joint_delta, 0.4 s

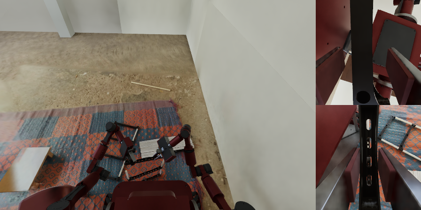R joints 152 -98 -101 -80 64 125 -50, 387 -24 453, -21 64 -74, 95 31 0, 19. L joints -131 -94 114 -76 -113 120 -44, 340 127 497, -85 -52 -8, 10 -30 95, 46. Camera -50 1 1460, 68 -4 -73, -3 -100 3

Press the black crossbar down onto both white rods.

R500500500500500500500481 L501494502502504499501456
